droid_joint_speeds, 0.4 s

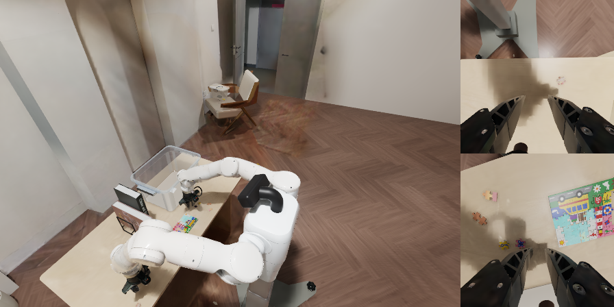R joints -2 -85 -51 -37 5 -48 42, 547 -125 34, 0 0 -100, 18 98 0, 27. L joints -32 -62 91 -84 26 -36 2, 420 361 72, 0 0 -100, -8 100 0, 39. Camera -158 501 1169, 43 -67 -61, -84 -54 0

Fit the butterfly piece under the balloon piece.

[-0.02, 0.09, -0.01, -0.02, 0.01, 0.05, -0.02, 0.67, 0.00, 0.00, 0.00, 0.00, 0.00, 0.00, 0.00, 0.54]
